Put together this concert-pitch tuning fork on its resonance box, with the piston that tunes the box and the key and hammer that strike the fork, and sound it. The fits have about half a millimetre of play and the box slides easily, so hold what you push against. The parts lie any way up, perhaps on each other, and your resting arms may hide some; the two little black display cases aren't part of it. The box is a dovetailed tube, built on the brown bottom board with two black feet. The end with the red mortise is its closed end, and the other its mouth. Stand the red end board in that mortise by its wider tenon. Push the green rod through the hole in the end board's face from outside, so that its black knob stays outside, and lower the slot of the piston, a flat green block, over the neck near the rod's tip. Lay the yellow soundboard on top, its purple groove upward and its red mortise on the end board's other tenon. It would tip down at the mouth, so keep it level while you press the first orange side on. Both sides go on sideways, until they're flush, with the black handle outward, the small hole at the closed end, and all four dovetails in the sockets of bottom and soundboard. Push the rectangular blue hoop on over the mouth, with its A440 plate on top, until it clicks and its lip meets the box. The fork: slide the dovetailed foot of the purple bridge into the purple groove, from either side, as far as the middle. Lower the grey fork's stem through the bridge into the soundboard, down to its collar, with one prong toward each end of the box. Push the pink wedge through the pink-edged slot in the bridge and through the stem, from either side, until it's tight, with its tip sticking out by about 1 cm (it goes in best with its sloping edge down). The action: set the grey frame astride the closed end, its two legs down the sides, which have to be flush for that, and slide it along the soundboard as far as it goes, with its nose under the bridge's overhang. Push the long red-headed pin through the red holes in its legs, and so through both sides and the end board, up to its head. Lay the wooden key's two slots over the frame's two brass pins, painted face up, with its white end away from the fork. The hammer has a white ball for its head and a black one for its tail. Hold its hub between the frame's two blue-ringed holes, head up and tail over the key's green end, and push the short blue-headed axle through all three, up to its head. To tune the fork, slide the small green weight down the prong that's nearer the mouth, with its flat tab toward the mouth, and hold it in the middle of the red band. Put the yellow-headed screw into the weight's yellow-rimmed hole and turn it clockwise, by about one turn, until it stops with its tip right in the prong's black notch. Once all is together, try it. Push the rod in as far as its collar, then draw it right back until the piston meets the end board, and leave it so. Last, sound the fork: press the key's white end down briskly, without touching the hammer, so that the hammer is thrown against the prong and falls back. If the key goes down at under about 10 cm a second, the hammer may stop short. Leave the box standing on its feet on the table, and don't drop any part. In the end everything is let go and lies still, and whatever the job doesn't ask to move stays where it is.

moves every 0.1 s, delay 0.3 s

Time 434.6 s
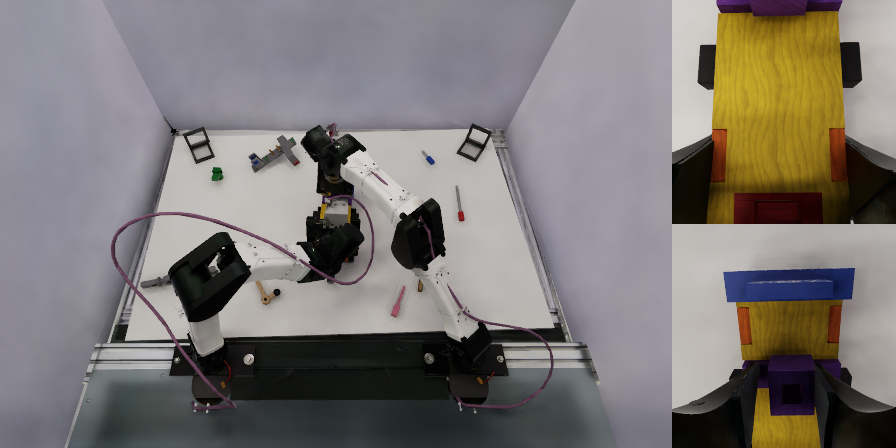C559 R499718408504588546600500492043 L498728380507550586600501491084

hold
hold
R500499500500499500530 L500500501500500500514
R500499500500499500530 L500500501500500500510
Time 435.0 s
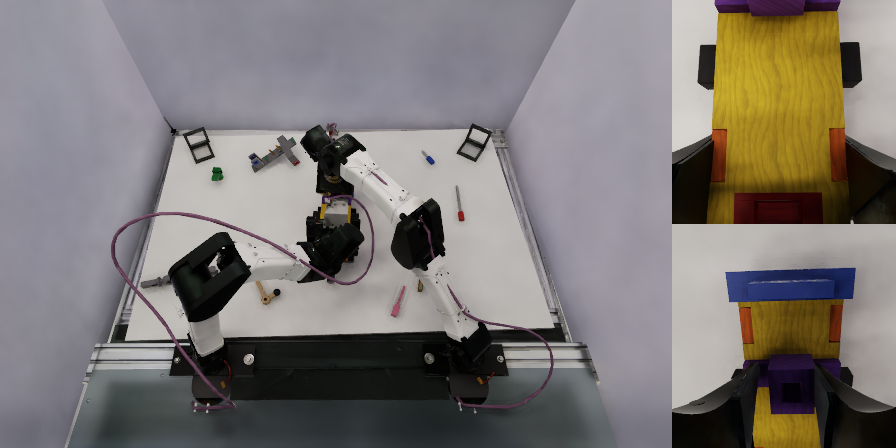C559 R499717408504588547600500491043 L498728380507550586600501491084

R500499500500499500522 L500500500500500500510
L498502499
L497504498
L496504498
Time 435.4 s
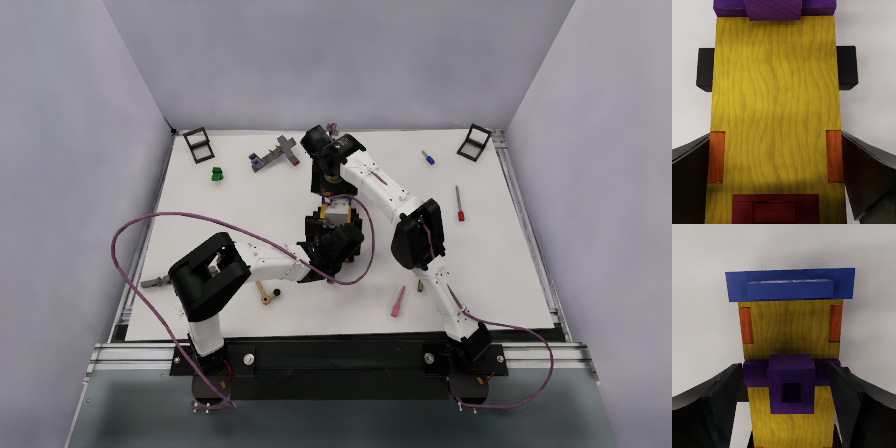C559 R499717408504588547600500491072 L499727381508549587600500491092

L496504498
L496497496
L497490494
L497483493
L500474493
L502470494
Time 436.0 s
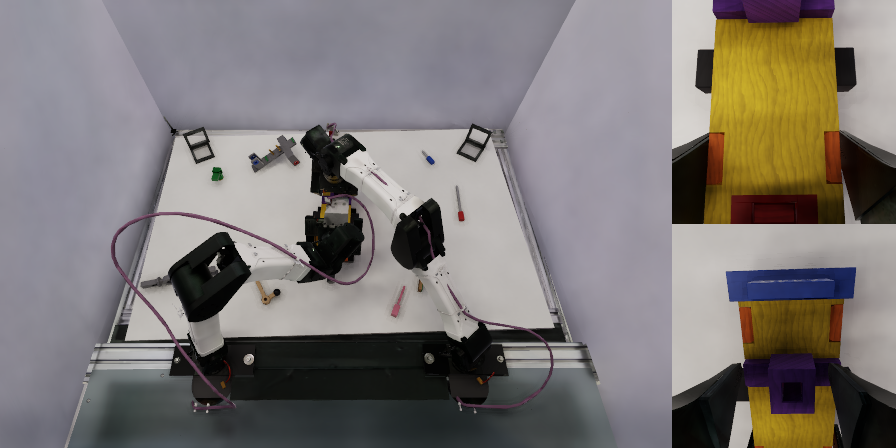C559 R499717408504588547600500492073 L498728380507550586600501491093

L502471493
L500475492
L498478491499500501500
L492481491499500503500
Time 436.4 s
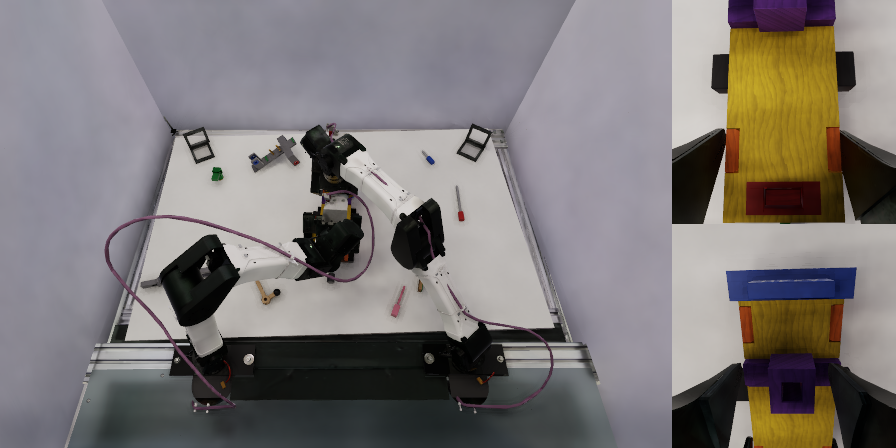C559 R499717408504588547600500492073 L497721380507550586600501491093

L488483492498500504500
L480486492497501507500
L475487491497502509500
L466487491495502512500
